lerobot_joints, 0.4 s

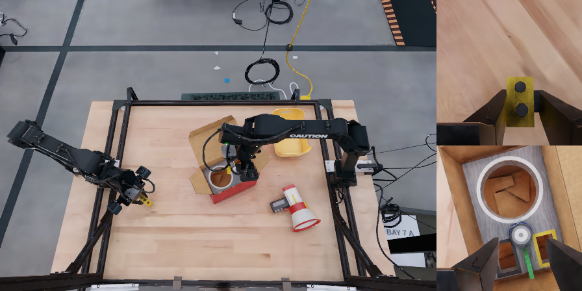R joints -5 107 99 -67 -5 -13, 16 -52 179, -7 27 -96, 98 17 -2, 40. L joints -22 41 24 -43 6 10, -88 291 80, -28 -41 -87, -83 56 0, 25. Camera -299 -2 1032, 41 2 -91, 0 -100 -2
{"right_j1.pos": -4.7, "right_j2.pos": 106.7, "right_j3.pos": 99.3, "right_j4.pos": -67.3, "right_j5.pos": -5.2, "right_j6.pos": -13.5, "right_grip.pos": 50, "left_j1.pos": -22.4, "left_j2.pos": 41.2, "left_j3.pos": 23.8, "left_j4.pos": -43.4, "left_j5.pos": 5.6, "left_j6.pos": 9.9, "left_grip.pos": 31}

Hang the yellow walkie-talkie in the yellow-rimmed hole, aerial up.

{"right_j1.pos": -4.7, "right_j2.pos": 106.7, "right_j3.pos": 99.3, "right_j4.pos": -67.3, "right_j5.pos": -5.2, "right_j6.pos": -13.5, "right_grip.pos": 50, "left_j1.pos": -18.5, "left_j2.pos": 55.9, "left_j3.pos": 43.5, "left_j4.pos": -50.1, "left_j5.pos": 11.5, "left_j6.pos": 21.3, "left_grip.pos": 0}
